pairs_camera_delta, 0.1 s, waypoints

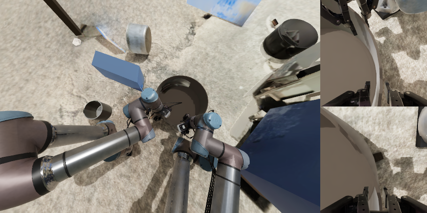R 166 134 692, -23 23 95, -15 95 -27, 30. L 26 80 707, 27 45 85, -62 76 -20, 30. Camera 837, -4 -26 -97

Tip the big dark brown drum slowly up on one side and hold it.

R: position x=-1 y=+1 z=+4 rotation rx=-0.1 ry=+0.0 rz=+0.0 grip=-1 | L: position x=+2 y=+1 z=+3 rotation rx=+0.1 ry=-0.1 rz=+0.0 grip=+1
